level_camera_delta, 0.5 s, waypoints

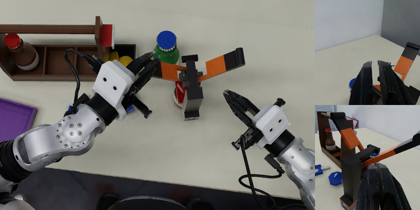R 127 756 213, -69 7 72, 71 -9 70, 0. L -8 685 255, 65 10 75, 75 -1 -66, 6. Camera 967, 0 97 25, 100 0 0

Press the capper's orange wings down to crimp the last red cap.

R510429563489481505499 L497498505500499500494
